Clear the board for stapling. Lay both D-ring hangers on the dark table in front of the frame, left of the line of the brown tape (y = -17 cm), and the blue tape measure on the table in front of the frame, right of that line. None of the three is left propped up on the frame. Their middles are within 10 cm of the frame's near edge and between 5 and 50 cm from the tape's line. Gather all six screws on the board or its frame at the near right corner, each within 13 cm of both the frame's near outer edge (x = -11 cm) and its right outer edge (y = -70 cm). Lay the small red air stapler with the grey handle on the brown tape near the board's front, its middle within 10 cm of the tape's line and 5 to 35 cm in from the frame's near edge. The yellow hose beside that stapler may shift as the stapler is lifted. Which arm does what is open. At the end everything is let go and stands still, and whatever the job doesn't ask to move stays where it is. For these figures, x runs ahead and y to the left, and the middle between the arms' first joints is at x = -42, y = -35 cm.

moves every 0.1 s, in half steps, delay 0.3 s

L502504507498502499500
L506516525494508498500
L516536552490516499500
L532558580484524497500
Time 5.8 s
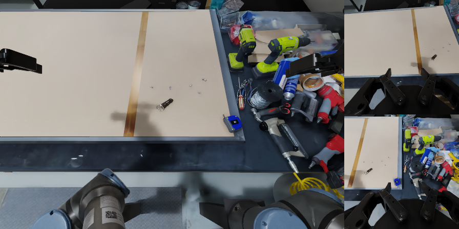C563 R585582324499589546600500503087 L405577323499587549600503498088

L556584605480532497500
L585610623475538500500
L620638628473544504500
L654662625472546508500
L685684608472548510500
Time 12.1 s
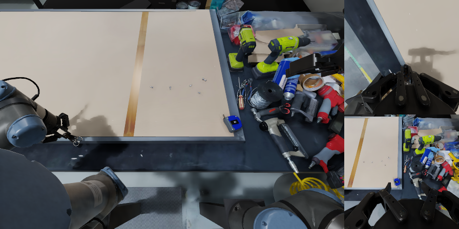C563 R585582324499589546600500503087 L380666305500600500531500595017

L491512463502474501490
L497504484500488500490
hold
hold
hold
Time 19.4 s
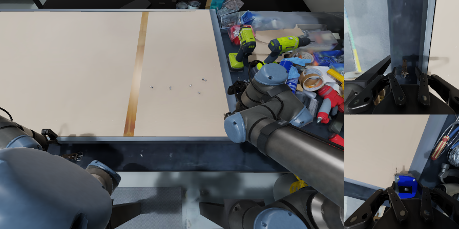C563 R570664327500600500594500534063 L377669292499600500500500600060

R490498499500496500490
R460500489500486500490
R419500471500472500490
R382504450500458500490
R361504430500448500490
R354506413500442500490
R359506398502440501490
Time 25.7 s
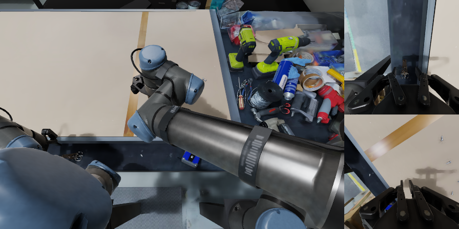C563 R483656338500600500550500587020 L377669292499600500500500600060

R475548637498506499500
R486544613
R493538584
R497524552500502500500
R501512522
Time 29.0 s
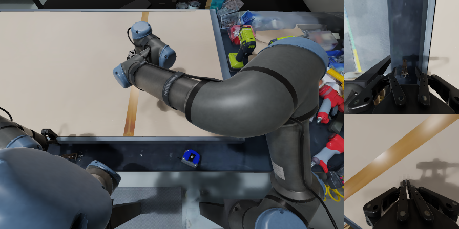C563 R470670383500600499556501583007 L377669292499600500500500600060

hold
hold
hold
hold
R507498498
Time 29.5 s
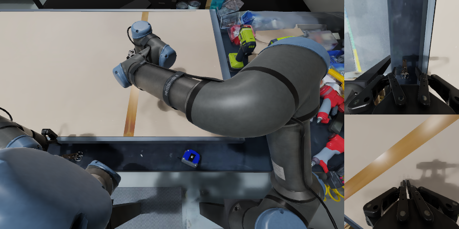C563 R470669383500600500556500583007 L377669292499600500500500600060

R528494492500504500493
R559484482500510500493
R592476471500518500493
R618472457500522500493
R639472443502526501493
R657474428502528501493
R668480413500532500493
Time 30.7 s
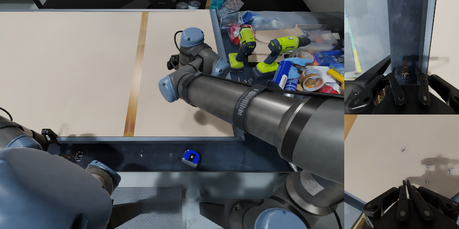C563 R518662359500600500578500563007 L377669292499600500500500600060

R630528375502528501493
R609530387500524500493
R589530403500520500493
R564524427500516500493
R539516454500510500493
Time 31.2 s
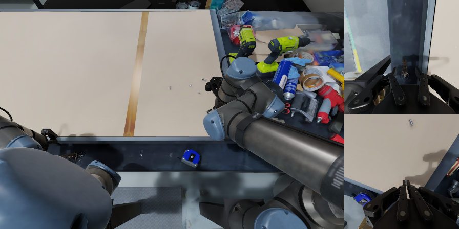C563 R552666330500600500590500543007 L377669292499600500500500600060

R517508480
R505502497
hold
hold
hold
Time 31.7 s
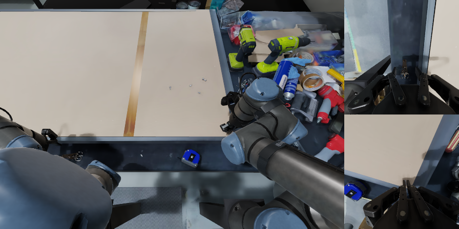C563 R563670317500600500594500534007 L377669292499600500500500600060

R500504500
R500506500
R500506500
R500506500500500500514
R500504500500500500513
R500502500500500500513
hold
R500488500
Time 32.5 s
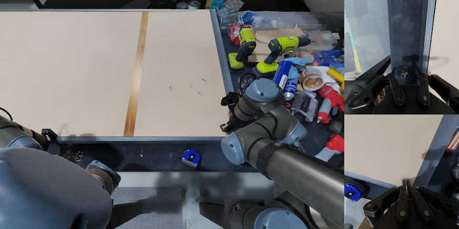C563 R563671318500600500594500534011 L377669292499600500500500600060

R500476500
R500476500
R500488500
hold
hold
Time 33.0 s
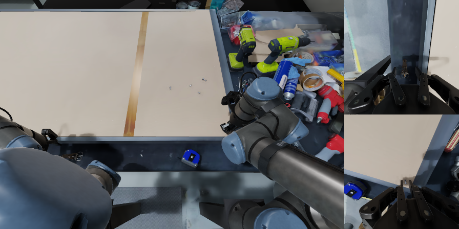C563 R564668317500600499594500534020 L377669292499600500500500600060

hold
R492496512
R470488539500504500500
R438476578500506500500
R405470616500508500500
R377470642500510500500
R353478658500512500500
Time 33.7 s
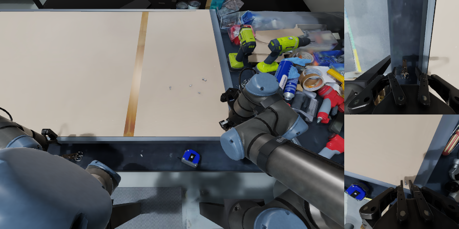C563 R559666324500600500595500533020 L377669292499600500500500600060

R337490661500512500500
R328504656500512500500
R329518641500512500500
R339528622500512500500
R360532597498510499500
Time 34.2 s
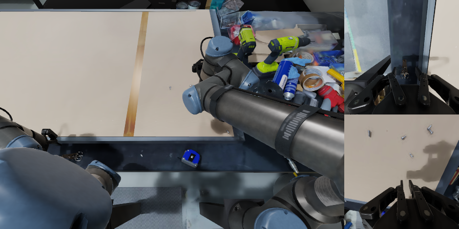C563 R530661355500600500597500525020 L377669292499600500500500600060

R392530572498506499500
R431522542500504500500
R469514517
R491506503
hold
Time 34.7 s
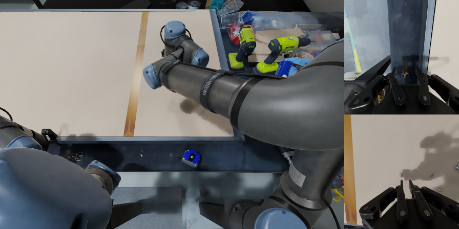C563 R497667379500600500598500518020 L377669292499600500500500600060

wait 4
R499506504
R497510508500502500500
R497512509
R499510508500504500500
R500510506
R501512504
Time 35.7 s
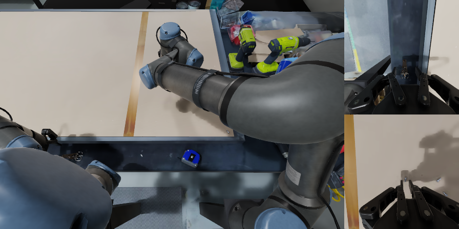C563 R496669380500600500599500517020 L377669292499600500500500600060

R501508504
R501508503
R504508501
R504508501
R504506499
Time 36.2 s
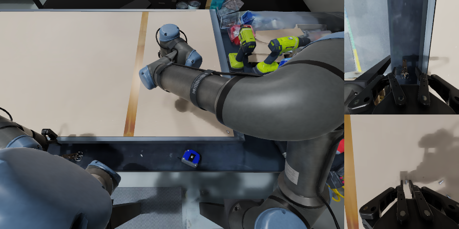C563 R495671381500600500599500516020 L377669292499600500500500600060

R502504501
R502504501499502497480
R502504501499502497480
R503500499500500500481
R501500498500500500493
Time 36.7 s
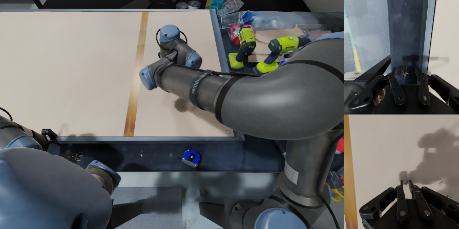C563 R495672382500600500599500516019 L377669292499600500500500600060

R501488498500500500493
R501476498498500499493
R500476500
R497482501
R499492502
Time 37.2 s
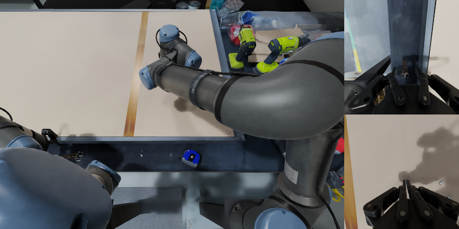C563 R496671381501600499599499515007 L377669292499600500500500600060

R499494502
R499494502
R499494502
R499496502
hold
hold
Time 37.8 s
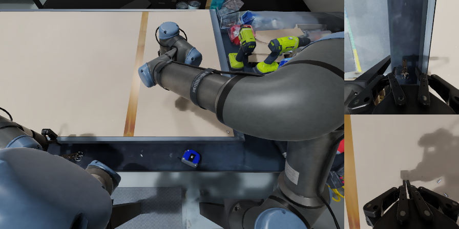C563 R496669382500600499599500515007 L377669292499600500500500600060

hold
R510498495502502501493
R540492482502508501493
R581486459500516500493
R621482435498524499493
R646482409500530500493
R666488387500534500493
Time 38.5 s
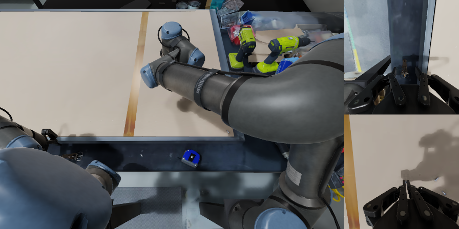C563 R502668379500600500599500511007 L377669292499600500500500600060

R673494368500536500493
R672506357500536500493
R659514351500536500493
R643522356500532500493
R619524371500528500493
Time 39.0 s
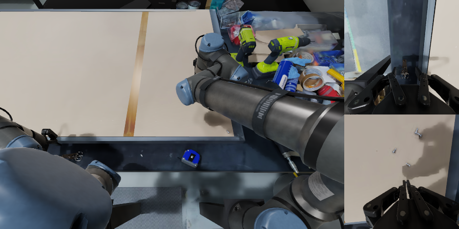C563 R534665357500600500599500488007 L377669292499600500500500600060

R589524397500522500493
R554518434500514500493
R523510470498506499493
R505504491
hold
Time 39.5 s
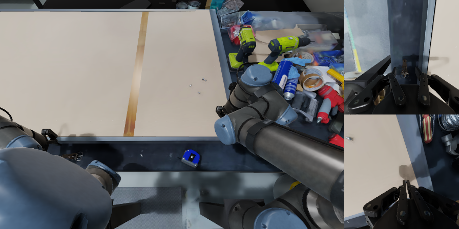C563 R563669327500600500594501466007 L377669292499600500500500600060

R501504498
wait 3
R501504498
R501508498
R500508500
R500504500500500500514
R500502500500500500513
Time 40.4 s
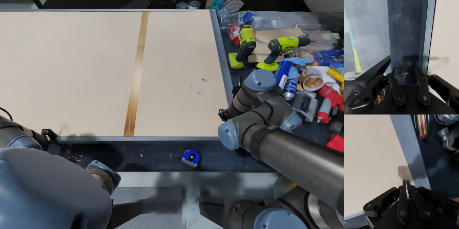C563 R563670326500600500594500465007 L377669292499600500500500600060

R500500500500500500513
R500498500
R500486500
R500474500
R499476502
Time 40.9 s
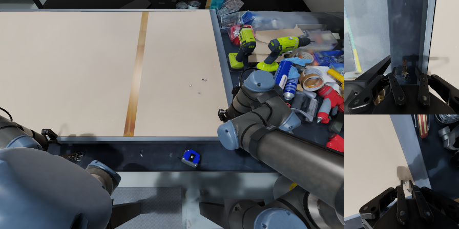C563 R563671326500600500594500465020 L377669292499600500500500600060

R499488502
hold
hold
hold
hold
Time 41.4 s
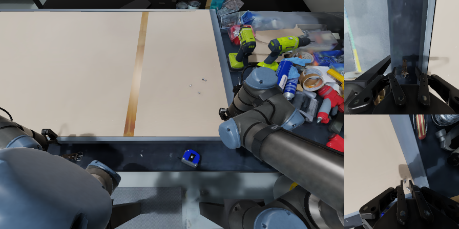C563 R563668326500600499594500465020 L377669292499600500500500600060

R494498511
R479490539500504500500
R453484577500508500500
R429480613500512500500
R410482639500514500500
R396488655500518500500
R387498661500518500500
R387508654501518498500
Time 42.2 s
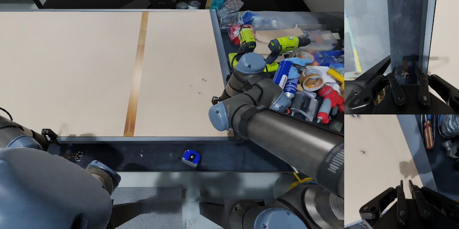C563 R555664341500600500592500460020 L377669292499600500500500600060

R394516640499516497500
R406522616498514499500
R426522589500512500500
R453518554500508500500
R480510523
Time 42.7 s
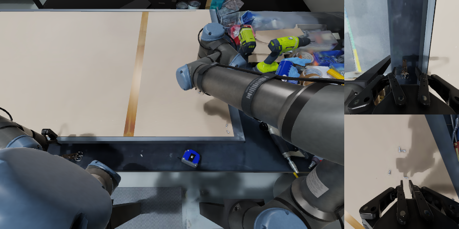C563 R530664375500600500585500448020 L377669292499600500500500600060

R494506504
R499504497
hold
hold
hold
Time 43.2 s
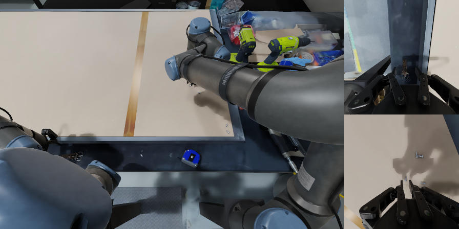C563 R523667385500600500583500444020 L377669292499600500500500600060

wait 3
R503506503
R506510506
R506512506
R506510506
R504510506
R507512504
R505508504
R504508501
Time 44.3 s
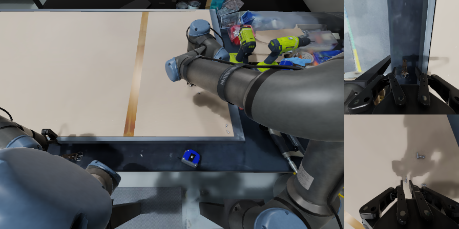C563 R523669385500600500583500444020 L377669292499600500500500600060

R502508501
R502506501
R502504501
hold
R502502501500500500480
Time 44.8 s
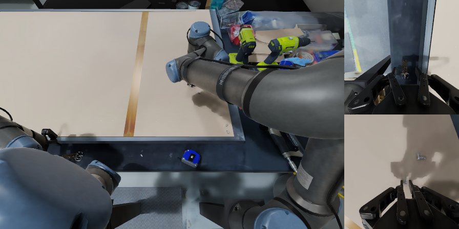C563 R524671386500600500583500444020 L377669292499600500500500600060

R502500501500500500480
R502500501500500500481
R500500500500500500493
R500488500500500500493
R500476500500500500493
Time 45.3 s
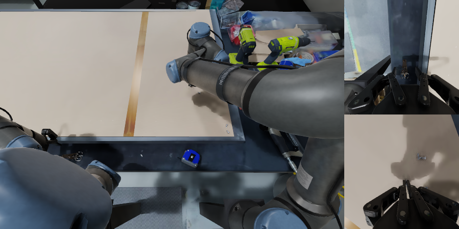C563 R524672386500600500583500444007 L377669292499600500500500600060

R500474500
R499482502
R499492502
R499494502
R499494502
R499496502
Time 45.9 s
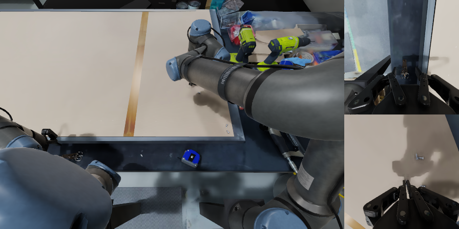C563 R524669386500600499583499444007 L377669292499600500500500600060

hold
hold
hold
hold
R507498492500496500493
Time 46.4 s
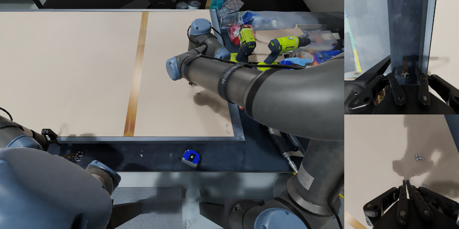C563 R524669386500600500583500444007 L377669292499600500500500600060

R524494472500488500493
R551492443500478500493
R575490415500468500493
R594490390500460500493
R604494370500454500493
R608502359500452500493
R605510356500452500493
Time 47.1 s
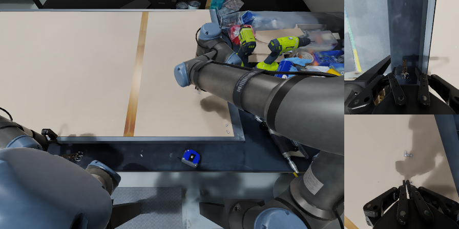C563 R534667375500600500590500457007 L377669292499600500500500600060

R595516361500456500493
R582518375500462500493
R563518401500470500493
R540512437500480500493
R516508472500490500493
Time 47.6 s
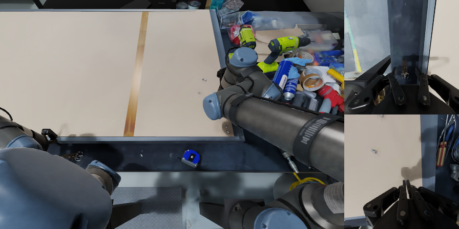C563 R558668341500600500600500495007 L377669292499600500500500600060

R504502493
hold
hold
hold
R501506498
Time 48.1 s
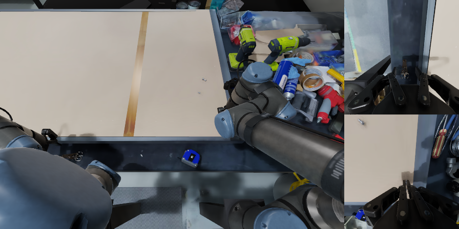C563 R563670333500600500600500504007 L377669292499600500500500600060

R501508498
R500508500
R498506499500500500514
R500504500500500500513
R500502500500500500513
hold
R500488500
R500476500
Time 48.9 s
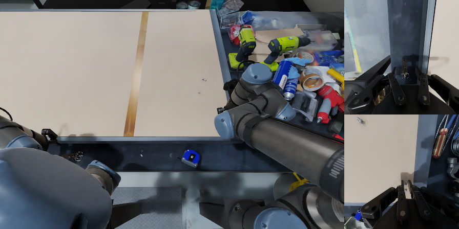C563 R563671333500600500600500504018 L377669292499600500500500600060

R500478500
R499490502
R500498500
hold
hold
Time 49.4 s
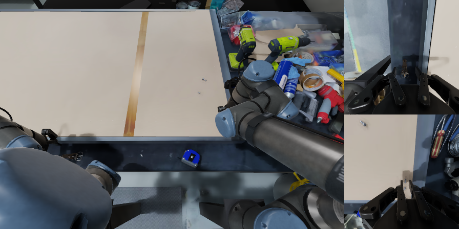C563 R564668333500600500600500504020 L377669292499600500500500600060

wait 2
R496498507500498500500
R483496526500488500500
R468492553500472500500
R451490577500458500500
R440492592498448499500
R428494602498444499500
R422498607498440499500
R423502605500440500500
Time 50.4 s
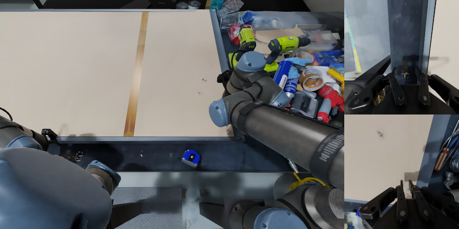C563 R558666343500600500598500522020 L377669292499600500500500600060

R428508596500442500500
R436510580500450500500
R448510561500462500500
R466508537500476500500
R485506518500488500500
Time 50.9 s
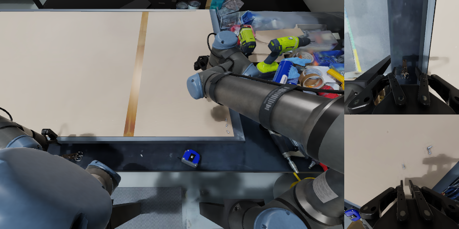C563 R540666368500600500575500566020 L377669292499600500500500600060

R494502504
hold
hold
hold
hold
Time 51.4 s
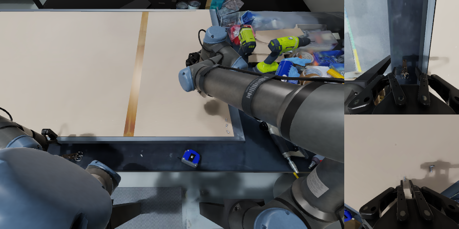C563 R536667373500600500568500574020 L377669292499600500500500600060

R497508501
R495512503
R492514504
R494512504
R494512504
R497512503
R497510501
R498510499
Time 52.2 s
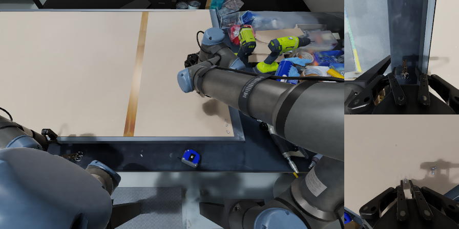C563 R534669373500600500568500574020 L377669292499600500500500600060

R498510499
R500510500
R500508500
R501506498
R501504498500500500480
